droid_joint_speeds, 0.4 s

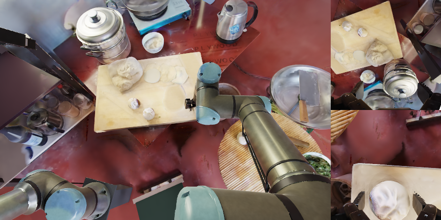R joints 98 -71 111 -132 -87 -12, 516 -87 44, 0 6 -100, -36 93 6, 80. L joints 80 -114 87 -91 -85 -8, 410 390 540, 47 1 -88, 0 100 2, 87. Camera 181 -90 852, 34 19 -92, 22 -97 -12

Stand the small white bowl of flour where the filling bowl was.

[-0.01, -0.10, -0.06, 0.15, 0.00, -0.01, 0.08, 0.00, 0.00, 0.00, 0.00, 0.00, 0.00, 0.00]
